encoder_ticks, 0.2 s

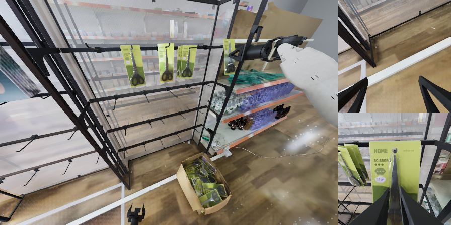R joints -62 -67 30 98 -86 -43 -9, 711 -399 1210, 95 29 -15, 28 -96 -4, 19. L joints 8 6 -3 -7 -19 -53 -14, 397 294 147, 93 -2 -37, -14 -95 -28, 89. Torso joints -530. Base. Head -9 35. Camera 158 51 1257, 80 -13 -58, -17 -99 -1
1346,1287,2387,3163,1067,1560,1949,19,2134,2115,2011,1971,1832,1446,1887,89,-530,0,0,2048,1947,2450

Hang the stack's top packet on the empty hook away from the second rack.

1346,1287,2387,3160,1068,1562,1949,0,2134,2115,2011,1971,1832,1446,1887,89,-530,0,0,2048,1947,2450
